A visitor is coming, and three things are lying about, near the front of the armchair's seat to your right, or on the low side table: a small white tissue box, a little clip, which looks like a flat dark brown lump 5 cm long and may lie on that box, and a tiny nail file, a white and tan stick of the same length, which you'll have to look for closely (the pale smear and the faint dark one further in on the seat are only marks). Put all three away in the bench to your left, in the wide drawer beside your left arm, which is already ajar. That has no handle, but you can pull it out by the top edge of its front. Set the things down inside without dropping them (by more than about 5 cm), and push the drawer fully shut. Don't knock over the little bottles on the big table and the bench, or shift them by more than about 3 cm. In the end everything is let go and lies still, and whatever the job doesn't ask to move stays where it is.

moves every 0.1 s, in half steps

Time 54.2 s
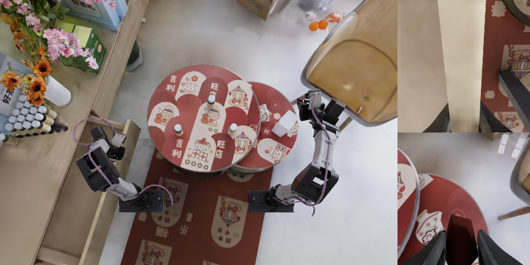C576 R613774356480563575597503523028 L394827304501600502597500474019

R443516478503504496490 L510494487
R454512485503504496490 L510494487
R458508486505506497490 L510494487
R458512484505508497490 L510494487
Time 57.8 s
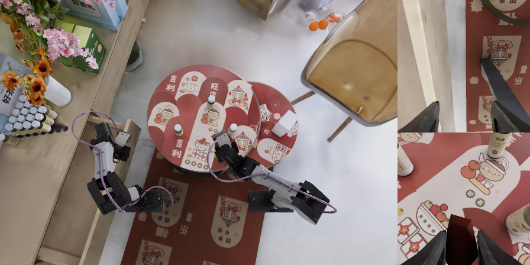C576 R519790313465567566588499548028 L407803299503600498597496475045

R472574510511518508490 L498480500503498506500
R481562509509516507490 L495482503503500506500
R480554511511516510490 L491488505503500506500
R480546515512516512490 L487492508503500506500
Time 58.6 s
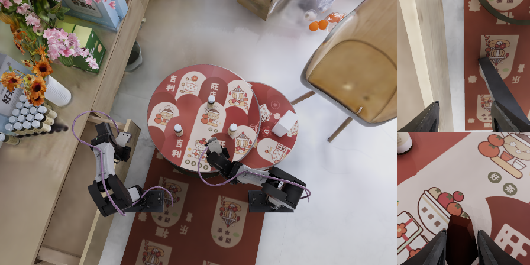C576 R511808311466567566588498547028 L408801298503600498597496475045

R506524517511514508490 L487496508503500506500
R508524515511514508490 L489498507503500506500
R510528514509512505490 L491498507
R513526510508512503490 L495500503
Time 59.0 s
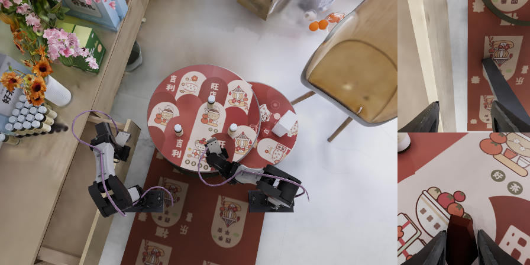C576 R511811311465566567588499547028 L407800299501600499597499475045

R512522512508512503490
R512524512507512505490
R514528512508512503490
R517528510508512503490
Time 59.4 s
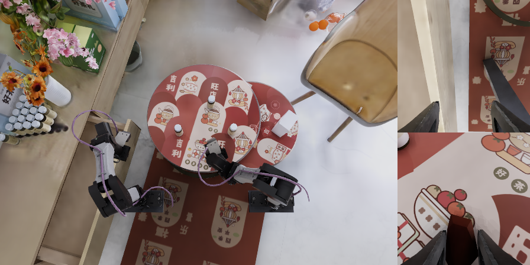C576 R510813311465565567588499547028 L407800299500600499597500475045

R517520510508512503490
R517514510508512503490
R517510510508512503490
R517512510506512503490
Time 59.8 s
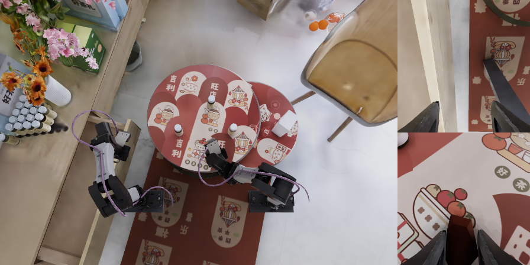C576 R510813312464565567588500547028 L407800299500600499597500475045

R519512509506512501490
R519512509506512501490
R515510508506510501490
R507502507506508503490
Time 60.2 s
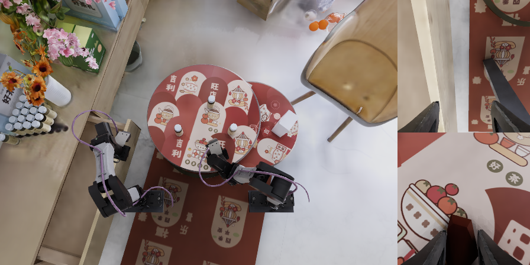C576 R512815312468564570590499543028 L407800299500600499597500475045

R501496506503504505490
R499498504
hold
hold
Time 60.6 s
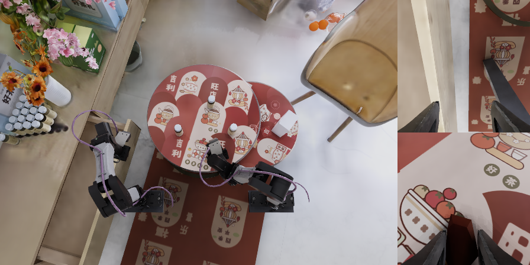C576 R512815313467562571591500542028 L407800299500600499597500475045

hold
hold
R500502498500500498529
R500502498500500498529
R502502500500500498525
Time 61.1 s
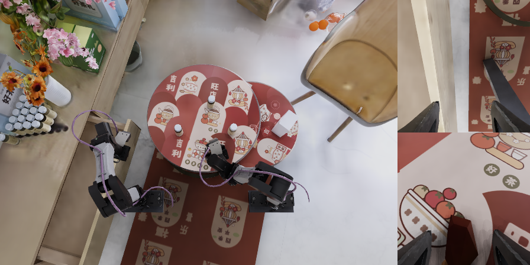C576 R512815313468562571591500542054 L407800299500600499597500475045

hold
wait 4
R500478500
R500456498
R518434501500504500500 L516496500500496500500
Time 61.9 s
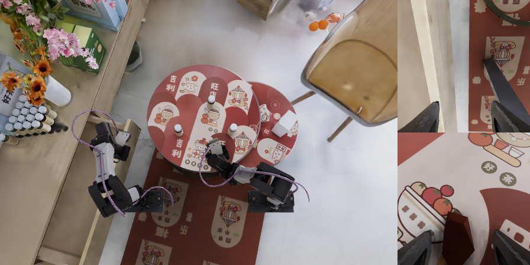C576 R513813312469563571591498542055 L407800299500600499597500475045

R534414505499508504500 L534488503500492500500
R539424508500508502500 L540486504500490500500
R560442506496512499500 L550482501498484498500
R574460502493514495500 L558478502496478497500
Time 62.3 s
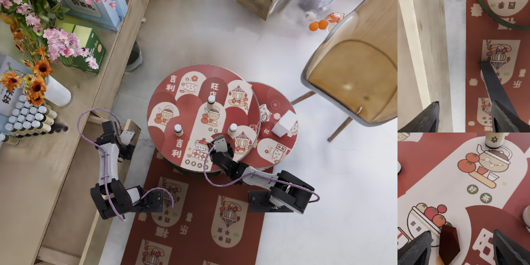C576 R518800314469560574593501538055 L414798300500600500597500477045

R587462500493516495500 L570474504496474497500
R567476495493512495500 L552476505498476500500
R569482496493512495500 L555474510500472500500
R575486498491512495500 L563472511500470500500
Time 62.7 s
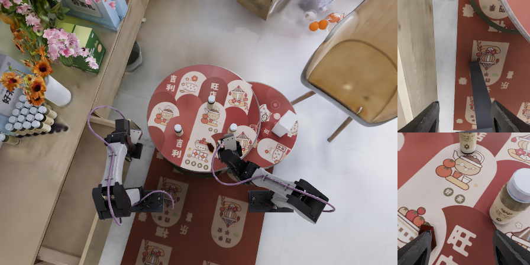C576 R529794315476561575595500530055 L424796301500600498599499484045

R591480503490516497500 L579470515500470500500
R569482500492510499500 L561474513502472500500
R565490497492506499500 L559480512500468500505
R569500500490506497500 L565484511500468500505
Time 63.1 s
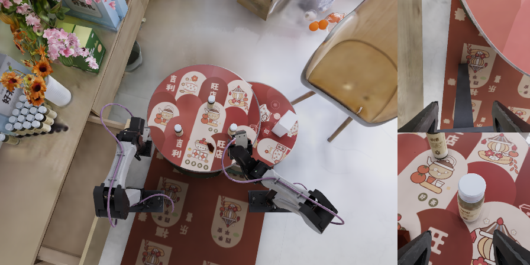C576 R541790318483562577598501520055 L436793302501600499600499492048

R584498504490508497500 L581484513500468502500
R560494502492504499500 L563488513498472502500
R556498502494500499500 L561494513498468502500
R560504504492500499500 L565496515498466502500
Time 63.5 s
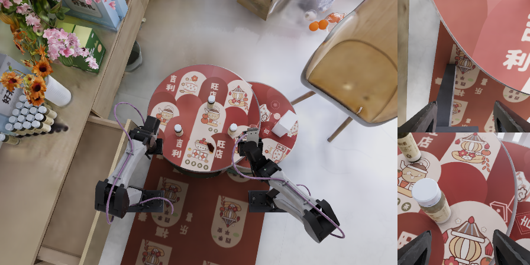C576 R554789320490563577599501512055 L448791303501600500600499502050

R574504508492504499500 L580496517498468502500
R554500505 L562496517498472502500
R548500505496498501496 L562498517500470502500
R553502507496498501500 L567498515499470504500
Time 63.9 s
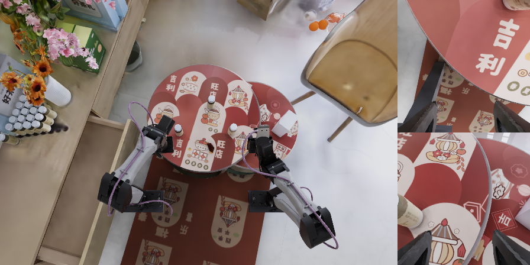C576 R566789323496565576600501505053 L459791304502600499599499512050

R569502514496502501500 L582500518499470504500
R547500509 L564500517499474504500
R541498510497496504500 L560502517499472504500
R544496514499498504500 L566500517499470504500
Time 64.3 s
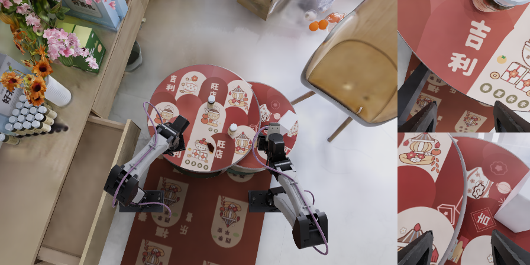C576 R578790325501567574600500498052 L471791306502600499598499522050

R564496521499502504500 L582502520499470504500
R546490521 L565504513499476504500
R543478528506498503500 L561510513499474504506
R545468537510498503500 L563516513499472506506
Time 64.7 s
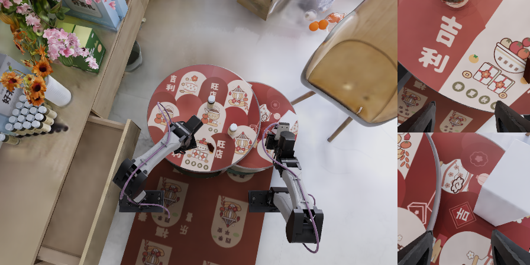C576 R589794326506571570600500491052 L483791307502600499595498531054

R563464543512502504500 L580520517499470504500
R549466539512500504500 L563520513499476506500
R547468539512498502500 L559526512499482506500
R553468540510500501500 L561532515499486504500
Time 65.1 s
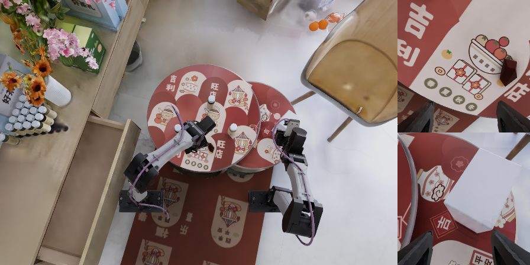C576 R600794329511572569599501484052 L495794308502600499592499539055

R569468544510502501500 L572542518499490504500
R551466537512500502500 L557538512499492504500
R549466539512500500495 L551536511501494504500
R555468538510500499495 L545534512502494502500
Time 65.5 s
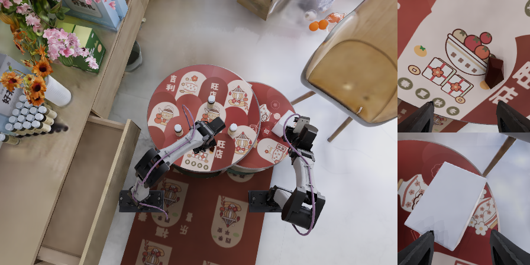C576 R611793332515572568598501478049 L504799309500600498591501541055

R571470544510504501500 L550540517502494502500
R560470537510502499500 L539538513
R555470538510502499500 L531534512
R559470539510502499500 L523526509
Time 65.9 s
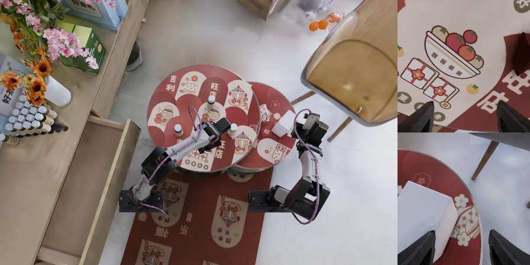C576 R622793336519573566596501472048 L509803310500600497591501542055

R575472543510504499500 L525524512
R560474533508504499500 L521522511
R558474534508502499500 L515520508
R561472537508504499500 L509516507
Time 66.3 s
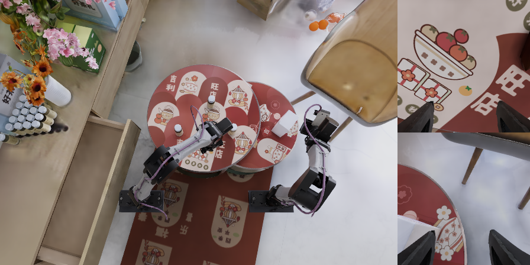C576 R633793340523572565594501466048 L511804310501600498591500542055

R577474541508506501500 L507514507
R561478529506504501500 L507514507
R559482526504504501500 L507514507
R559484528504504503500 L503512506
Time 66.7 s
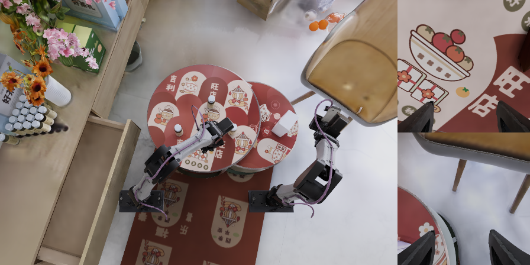C576 R645792344528572564591500460048 L512805311500600498590501543055

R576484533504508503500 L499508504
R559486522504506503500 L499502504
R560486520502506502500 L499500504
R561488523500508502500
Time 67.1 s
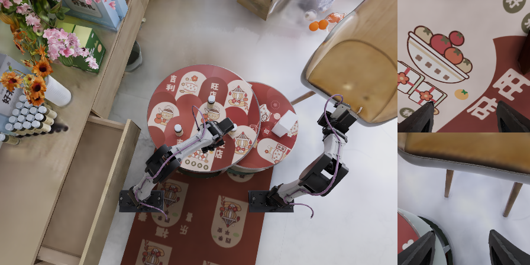C576 R656791347531572562589500455048 L512806311500600498590501543055

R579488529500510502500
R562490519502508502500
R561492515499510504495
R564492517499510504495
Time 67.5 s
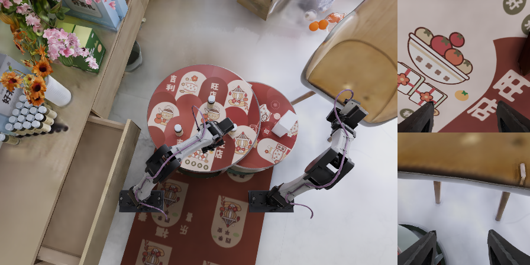C576 R667791351535572560587499450045 L512806311499600498590501543055

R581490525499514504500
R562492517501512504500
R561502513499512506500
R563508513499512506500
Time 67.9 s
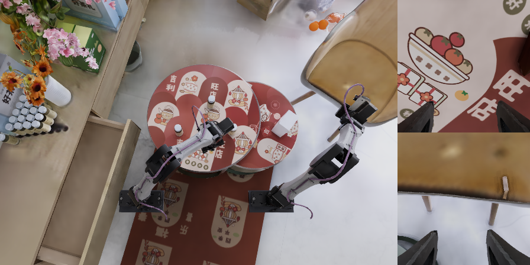C576 R679791355539572557583499444043 L512806311499600498590501543055

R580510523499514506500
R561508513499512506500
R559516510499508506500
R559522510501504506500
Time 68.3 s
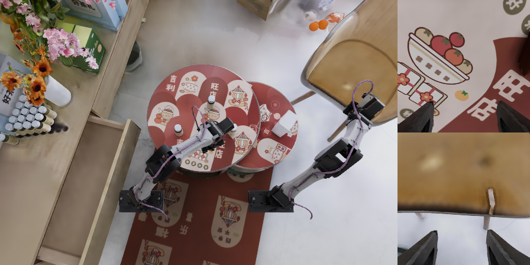C576 R690794358542573554580498440043 L512806311499600498590501543055

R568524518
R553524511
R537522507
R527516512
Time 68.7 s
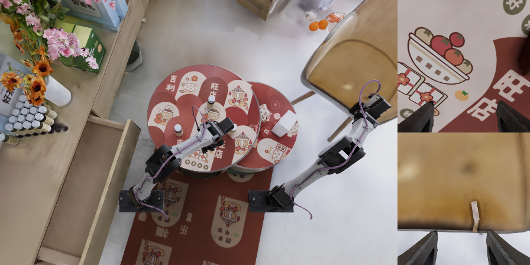C576 R700799359544573552577499437043 L512806311499600498590501543055

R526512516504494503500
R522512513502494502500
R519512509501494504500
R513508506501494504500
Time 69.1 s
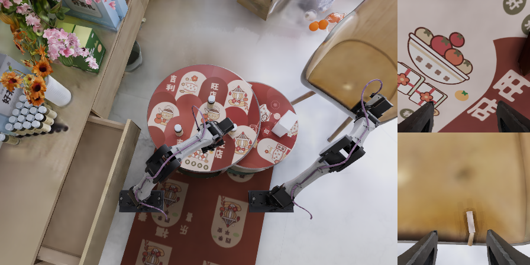C576 R704802361544573552577498437043 L512806311499600498590501543055

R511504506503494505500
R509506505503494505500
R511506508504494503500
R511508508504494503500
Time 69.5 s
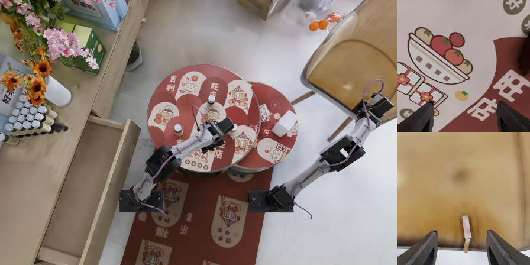C576 R706803361544573552577498437043 L512806311499600498590501543055

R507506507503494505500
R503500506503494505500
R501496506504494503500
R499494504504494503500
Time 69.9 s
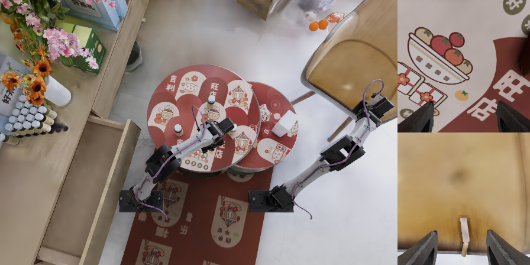C576 R707805361544573552577498437043 L512806311499600498590501543055

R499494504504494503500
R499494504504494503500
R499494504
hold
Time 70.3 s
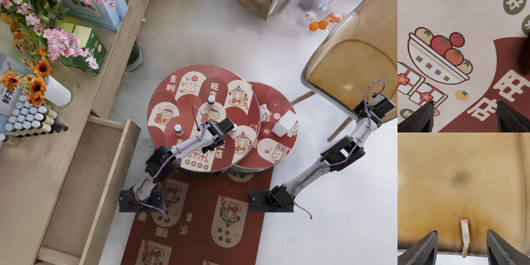C576 R707803362542573554579500438043 L512806311499600498590501543055

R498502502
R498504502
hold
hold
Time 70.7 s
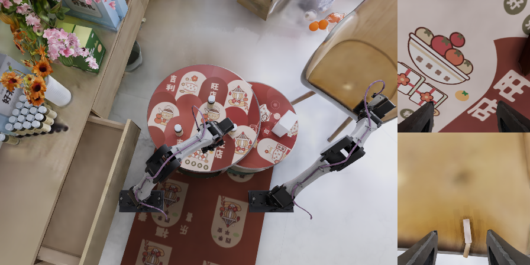C576 R707804362541573554579501439043 L512806311499600498590501543055

hold
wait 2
L500500500504504501500
L502498500506506501500
L504496503512510502500
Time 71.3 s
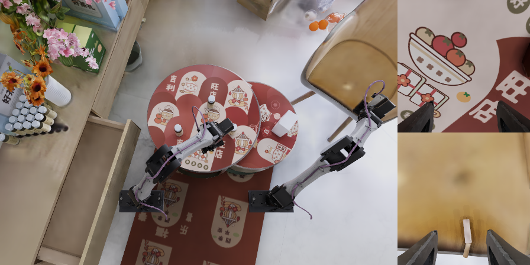C576 R707804362541573554579501439043 L511807311499600499591502542055

L505490507518514501500
L507486511526520500500
L508478515533524498500
L515464522543530496500
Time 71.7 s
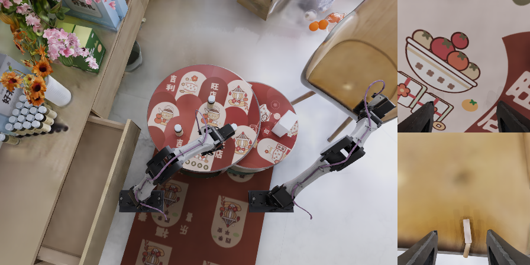C576 R707804362541573554579501439043 L511811309495600506594503534055

L520454529549532495500
L524452532551534493500
L523456536553536495500
L521458537553536495500
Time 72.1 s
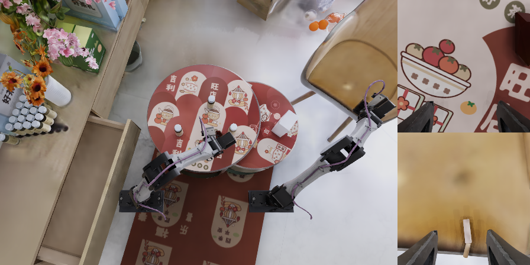C576 R707804362541573554579501439043 L511810310496597526599499517055

L523456538553536495500
L527452538555536494500
L531448539556536492500
L540446548552532491500
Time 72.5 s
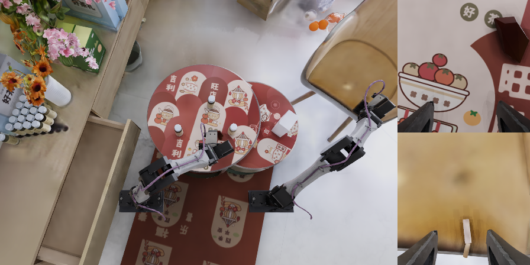C576 R707804362541573554579500439043 L511810311501590544600500498055

L549444557550530491500
L555450566538520489500
L552458564528512490500
L545468557519506491500
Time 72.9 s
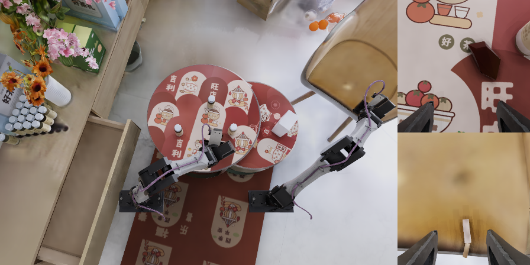C576 R707804362541573554579500439043 L517808317508583555599499486055

L541476552513502492500
L530478547511500493500
L525478540511500495500
L523476536509500495500
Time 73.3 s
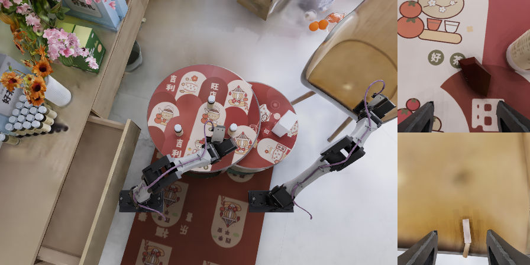C576 R707804362541573554579500439043 L520808321509582556599499485055

L524478534509500495500
L523480536509498493500
L522482533507498495500
L518482531507498495500
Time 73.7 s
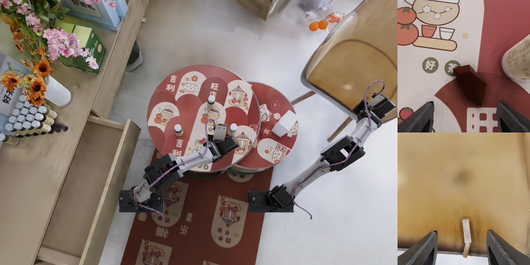C576 R707804362541573554579500439043 L522808323509582557599499486055

L516480527507498495500
L511478520507500495500
L512478518507500495500
L512478518507500495500
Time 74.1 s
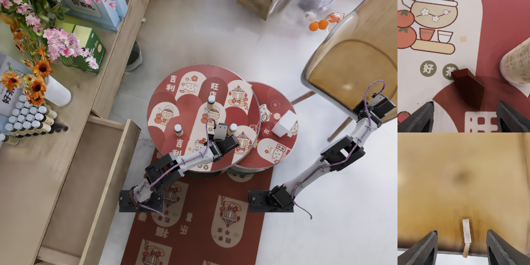C576 R707804362541573554579500439043 L522808324509582557599499486055

L512478518507498495500
L510480518507498495500
L508484513506498497500
L503492508
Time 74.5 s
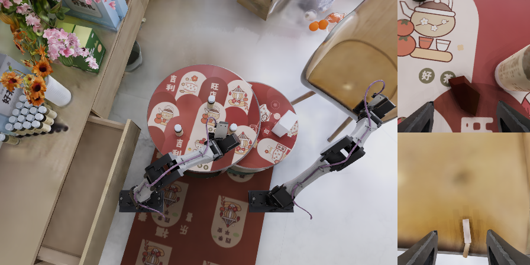C576 R707804362541573554579500439043 L524806325510580558599498486055

L501496504
hold
hold
hold
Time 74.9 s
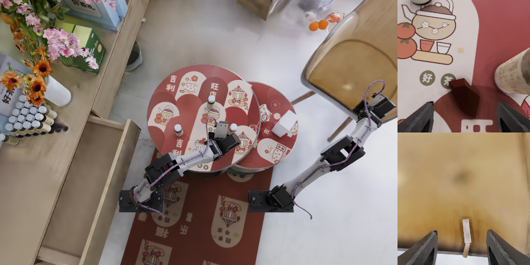C576 R707804362541573554579500439043 L524806326510580559599498486055

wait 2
R502508500502496498500 L500516502
R504516501504492499500 L497532504
R506530503506484497500 L495546505
R504548499506478497500 L491556505
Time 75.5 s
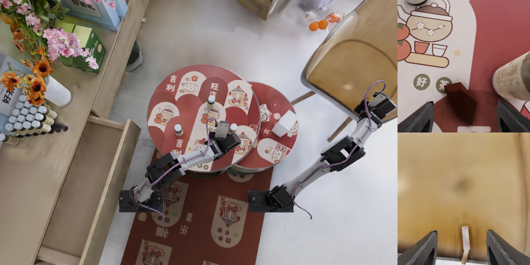C576 R708802363542570558581500441043 L525809327511579560599496486055

R503562496504478499500 L488558500
R497572495502480500500 L488554496
R490564499501484504500 L491538495
R486554500501488504500 L493532495
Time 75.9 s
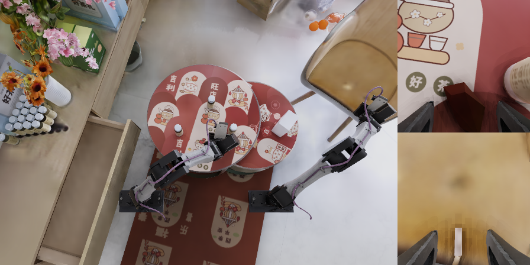C576 R710808362539568562585499447043 L524814328511579560599497487055

R488548500499492504500 L493528495
R488548498499494504500 L491532493
R488548496497496506500 L487532492
R487554494497496508500 L487528490495502503500
